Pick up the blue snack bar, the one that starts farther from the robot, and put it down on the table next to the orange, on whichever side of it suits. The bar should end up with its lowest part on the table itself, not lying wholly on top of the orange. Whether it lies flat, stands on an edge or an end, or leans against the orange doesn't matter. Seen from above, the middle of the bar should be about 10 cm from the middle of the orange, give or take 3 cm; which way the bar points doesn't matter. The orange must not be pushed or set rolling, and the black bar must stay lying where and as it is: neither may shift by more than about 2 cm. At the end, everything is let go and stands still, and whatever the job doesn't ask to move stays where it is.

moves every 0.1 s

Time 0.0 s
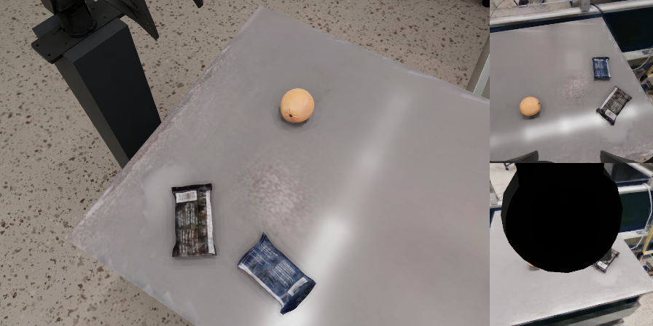C563 R482581345557566451432503427073

R503506491
R507513481
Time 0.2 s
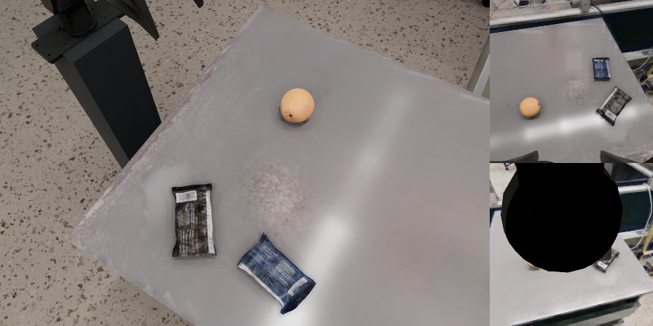C563 R483580344557565450432504427073

R513524468
R517535457
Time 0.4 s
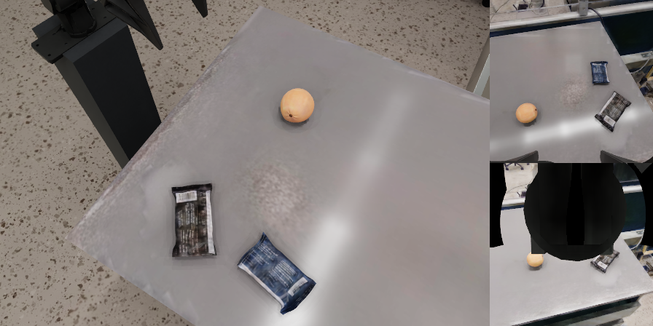C563 R484582339557564449431504427073

R521546447502499503500
R524550442
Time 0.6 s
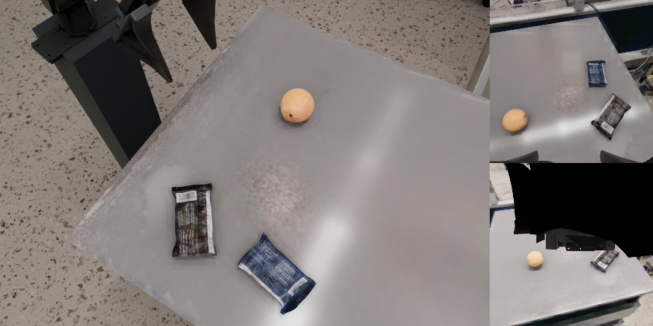C563 R487590331555567450431504428073

R526550437
R528544434498498499500
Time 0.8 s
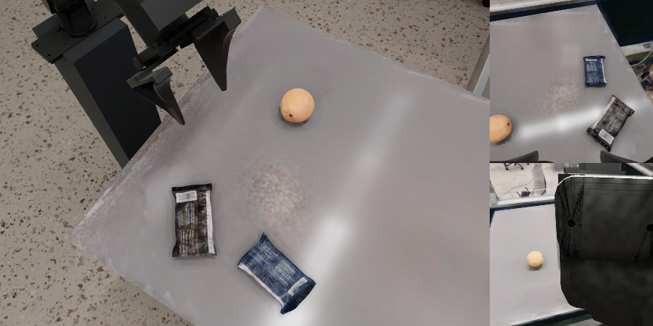C563 R490600322553570452430504428073

R530538432497499498500
R530536431496499498500
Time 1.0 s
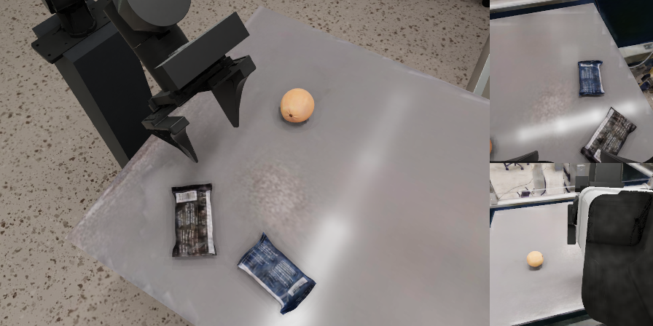C563 R495606311553569452430504429073

R527535438497498498500
R522535445498498499500
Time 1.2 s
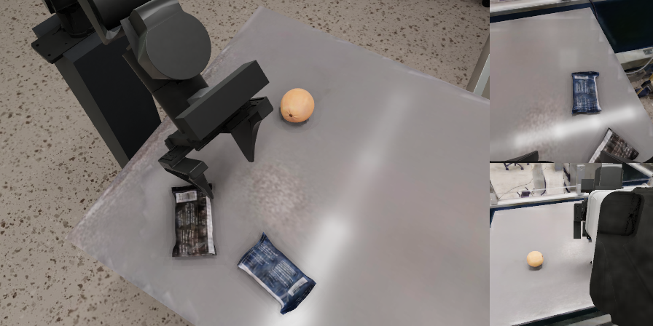C563 R499612301554568450430503429073

R516531457
R513527465
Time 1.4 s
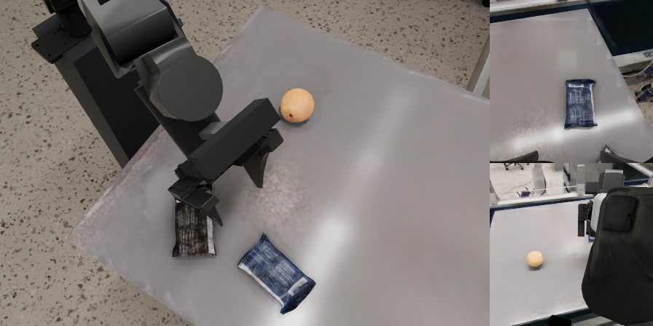C563 R502616294554568450430503429073

R508522477
R505519484
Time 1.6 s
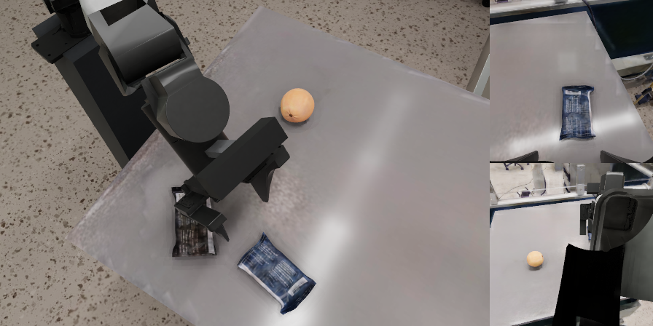C563 R504617290555567450430503428073

R502516492
R500514495
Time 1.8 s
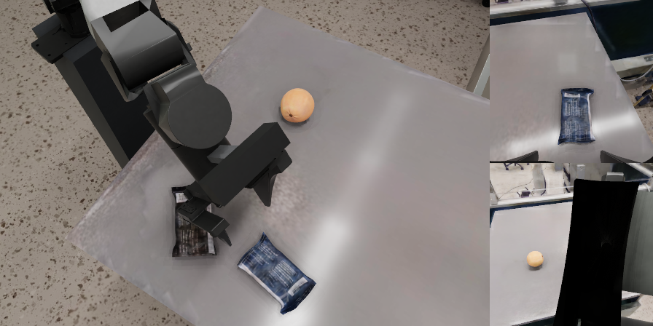C563 R504618289555566449431503428073

R499514498
R498514498
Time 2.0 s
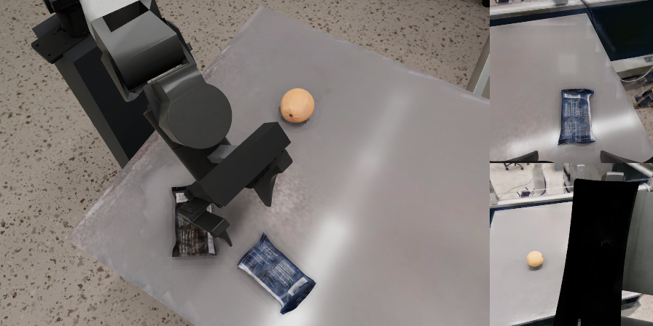C563 R505617289555566449431503428073

R498515498
R498515498
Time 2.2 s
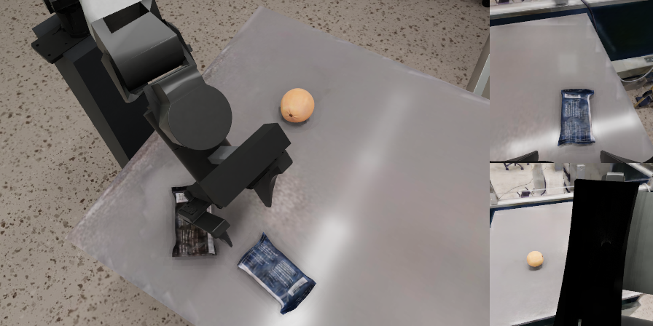C563 R505618289555566450431503428073

R497514499
R498510500
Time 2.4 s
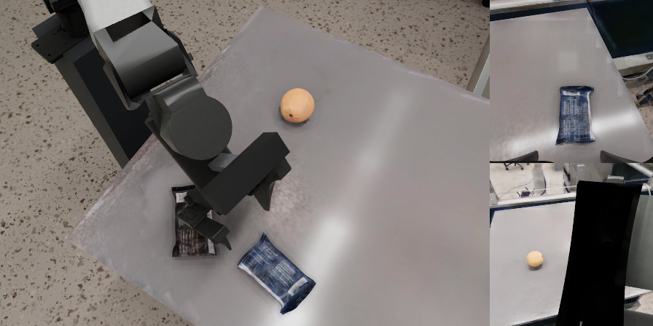C563 R504621289555568451431503428073

R499504500
hold
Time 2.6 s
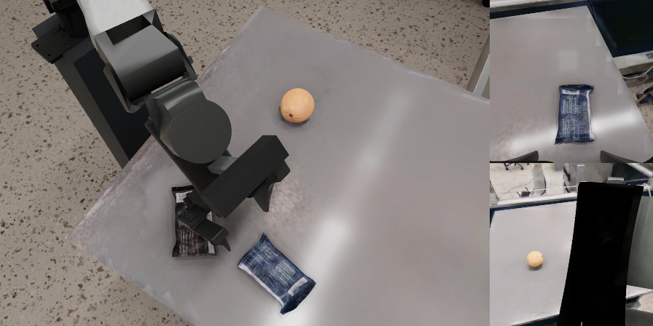C563 R504621289555568451431503428073

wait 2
R506503494
R511505486
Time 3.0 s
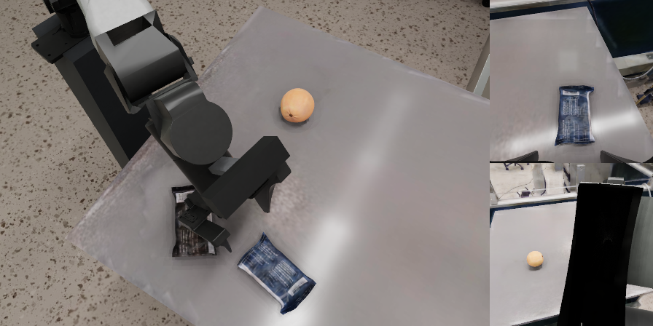C563 R505621287555567451431503427073

R518508478
R519513477
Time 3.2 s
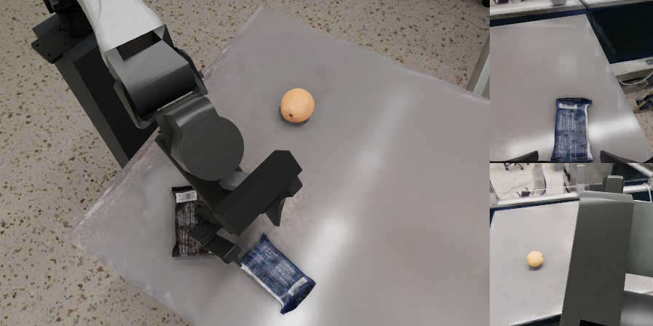C563 R509621282556565449431503427073

R517518481503500502500
R514522486503500503500
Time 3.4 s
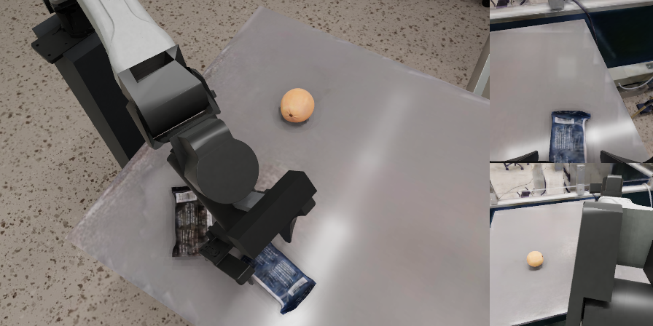C563 R512623277556565449431502427073

R510525494504500503500
R508527498504500503500
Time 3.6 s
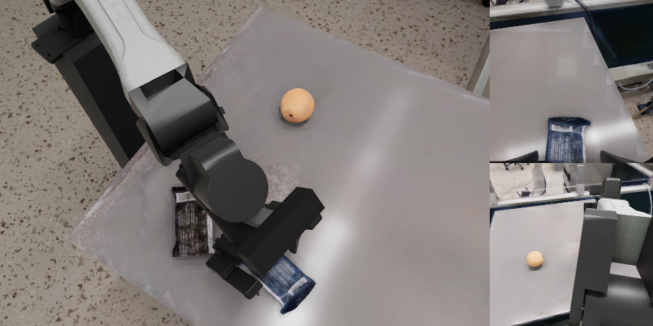C563 R514627275556565449431503427073

R505524501504501503500
R504519501503501502500
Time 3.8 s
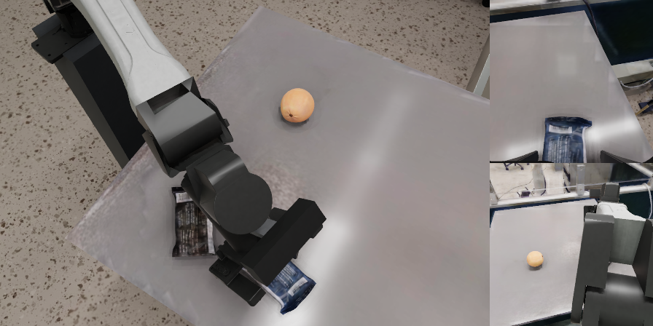C563 R514631274556566450431503427073

R503513502
R502507501
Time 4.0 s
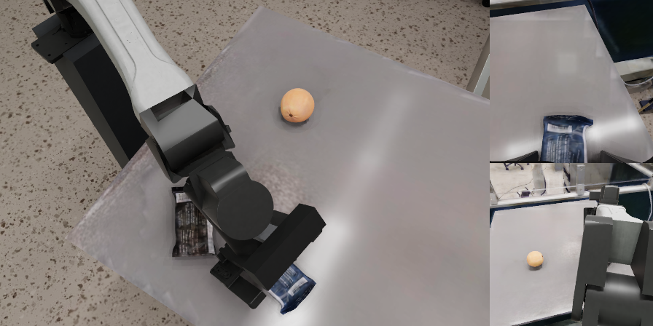C563 R514633274555567451431503427073

R502504501
R502502502
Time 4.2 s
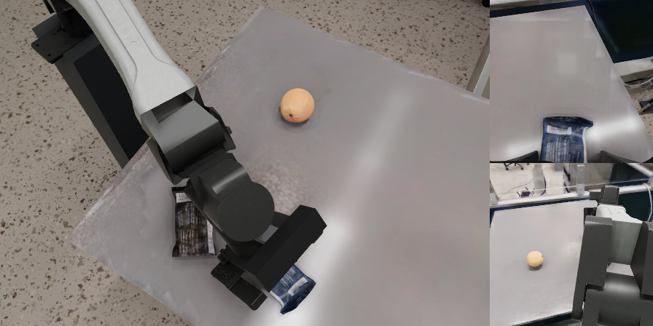C563 R514633274555567450431503427073

R501503503
R501503503
R501503503
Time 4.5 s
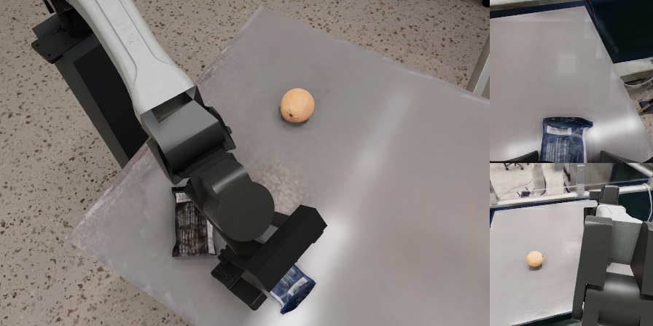C563 R515632274555567450431503427073

R501503503
R501504504
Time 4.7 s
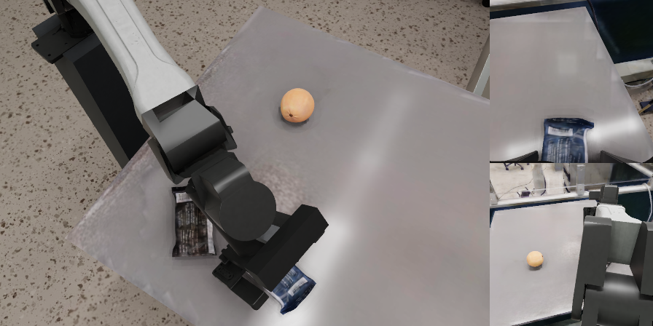C563 R515632274556567450431503427073

R500504503
R499503502
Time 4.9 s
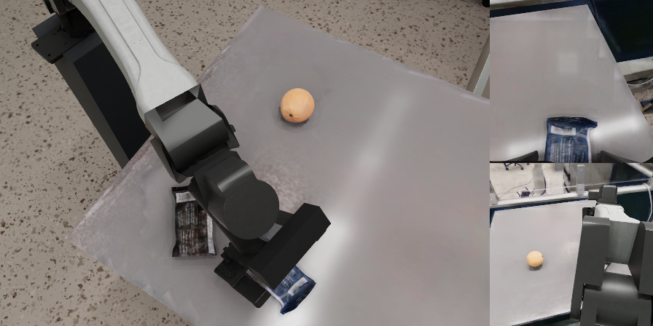C563 R515633275555567451431503427073

R498502500
R498500499
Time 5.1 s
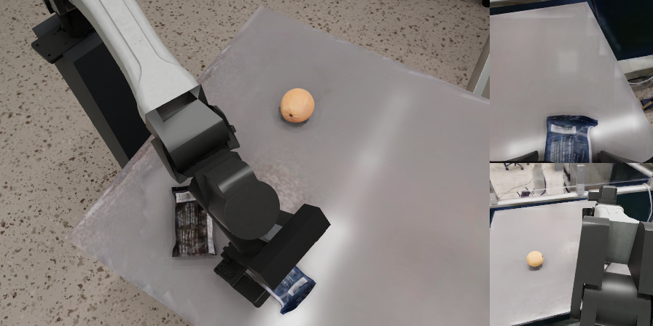C563 R515633275555568451431503428073

hold
hold
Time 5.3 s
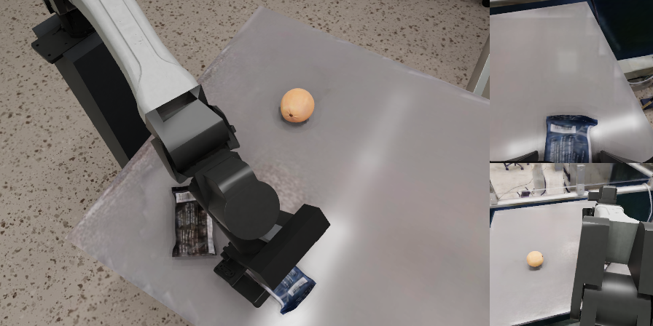C563 R515633275555568451431503428073

R500499500500500500460
R500499500499500500460
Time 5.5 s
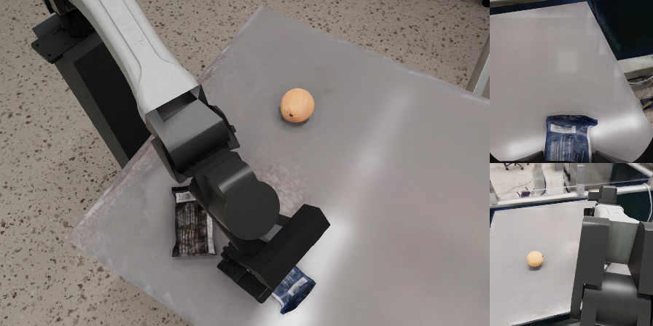C563 R515633275555568451431503428053

R500499500499500500460
R500499499499500500460
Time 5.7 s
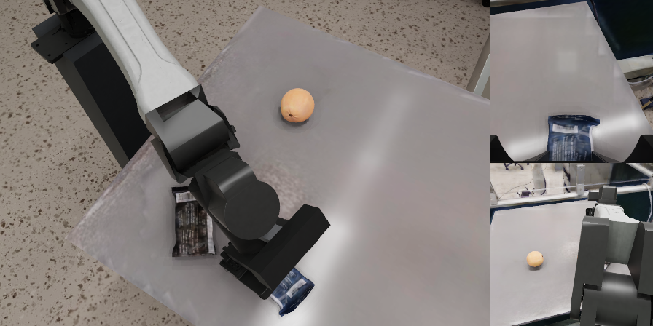C563 R515633275554568451431503428046

R500499500500499500460
R500499500500499500460
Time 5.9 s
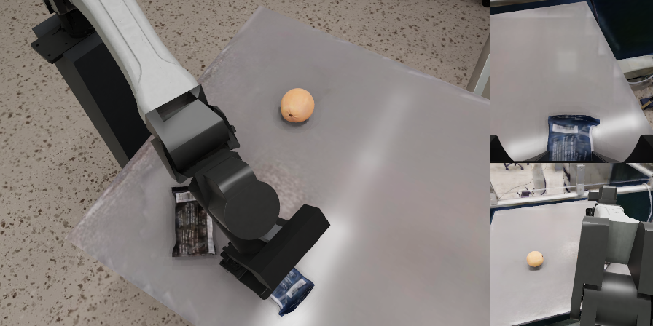C563 R515633275554568451431503428046

R499493504
R498487508
R495477517
R492466525
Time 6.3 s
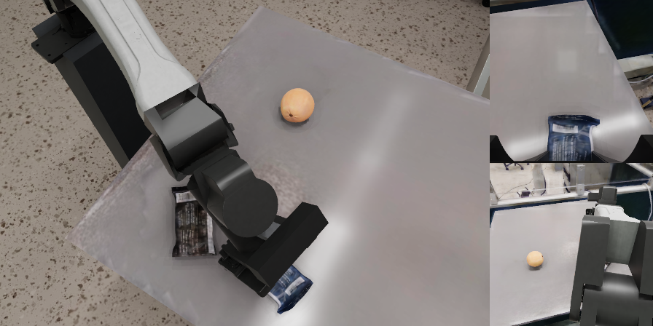C563 R514633277554569452431503428046

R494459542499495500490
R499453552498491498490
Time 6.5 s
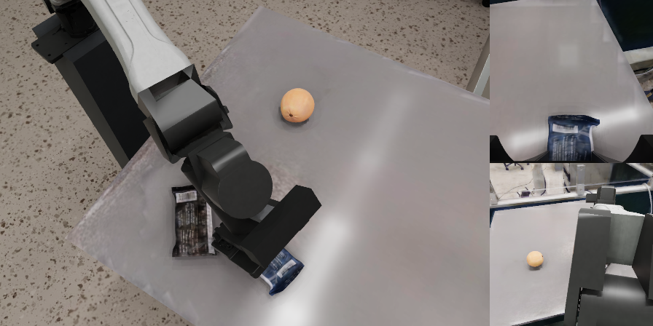C563 R511632284552572455432504427046

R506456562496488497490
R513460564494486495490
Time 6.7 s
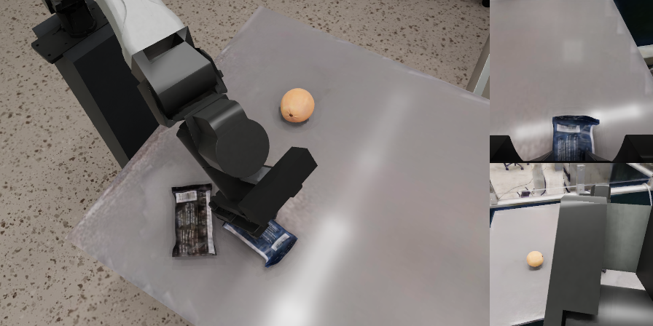C563 R511628294554573458435504424026

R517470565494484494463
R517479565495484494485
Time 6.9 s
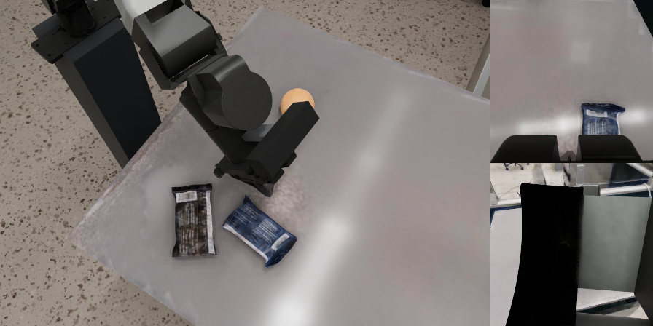C563 R513626306557572461441504419000

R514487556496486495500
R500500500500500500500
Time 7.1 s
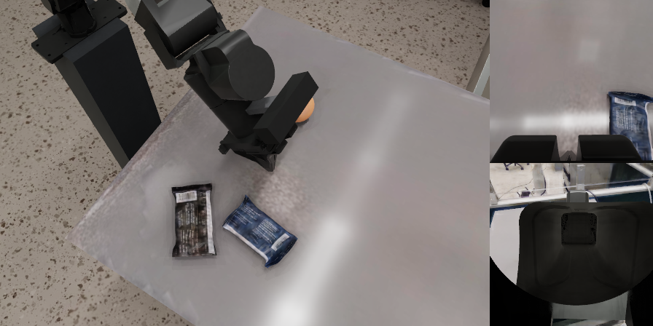C563 R514627316559573466447504416000

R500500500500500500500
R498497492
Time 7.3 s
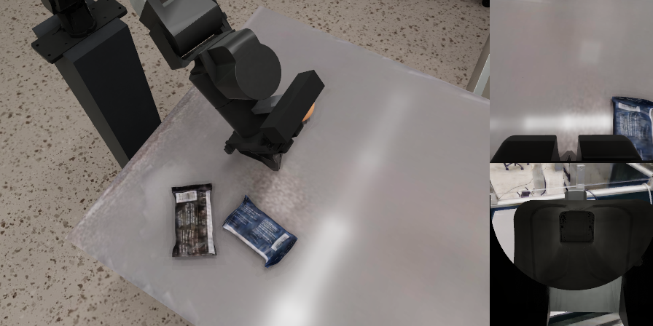C563 R515626314560572465446504416000

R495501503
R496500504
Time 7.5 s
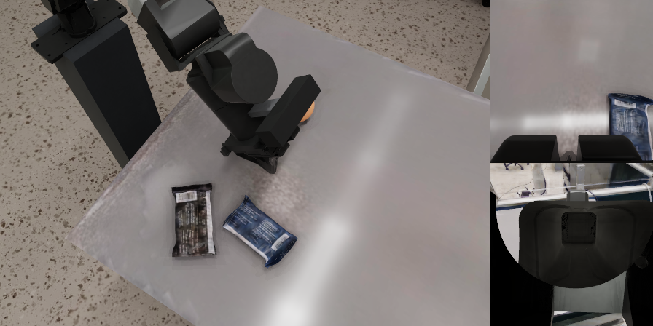C563 R514627314559573465446504416000

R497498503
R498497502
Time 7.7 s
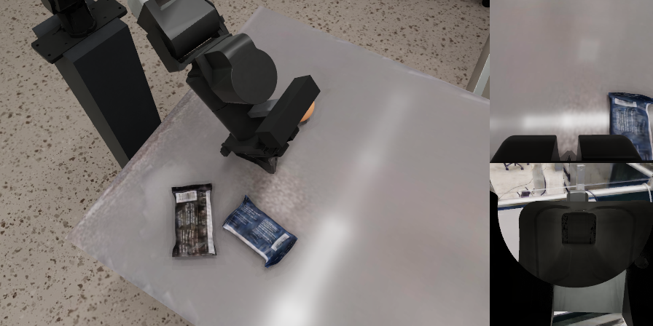C563 R514627314559573465446504416000

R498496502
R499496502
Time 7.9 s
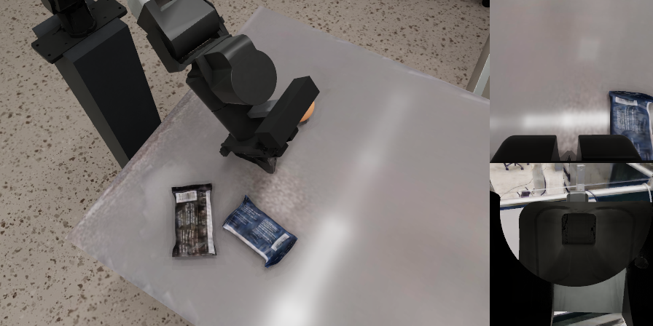C563 R513628314558574466446504416000

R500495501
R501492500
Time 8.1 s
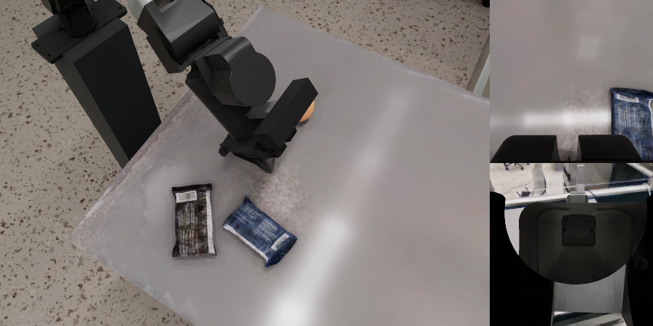C563 R513629315558574466446504416000

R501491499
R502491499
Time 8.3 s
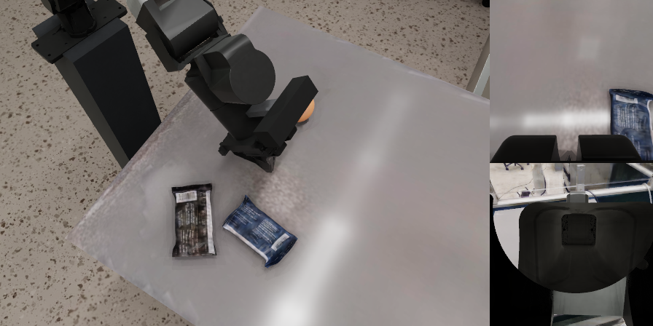C563 R513628315558574466446504416000

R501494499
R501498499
